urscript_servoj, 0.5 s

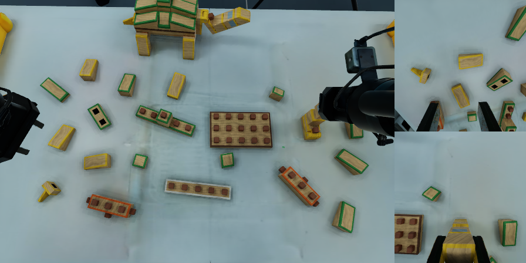R joints -69 -84 83 -116 -35 43 -10, 374 -297 133, 44 3 -90, 4 -100 -1, 31. L joints -23 71 -13 -118 64 88 -18, 279 333 152, 0 0 -100, 94 -34 0, 47. Camera 154 0 623, 29 0 -96, 2 -100 1
servoj([-1.2073, -1.4695, 1.4500, -2.0285, -0.6128, 0.7444, -0.1711]) # right
rq_move(90) # right
servoj([-0.4031, 1.2389, -0.2186, -2.0587, 1.1174, 1.5332, -0.3174]) # left
rq_move(4) # left

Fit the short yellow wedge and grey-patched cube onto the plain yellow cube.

servoj([-1.1830, -1.4498, 1.4490, -2.0079, -0.5744, 0.7340, -0.1487]) # right
rq_move(255) # right
rq_move(0) # left
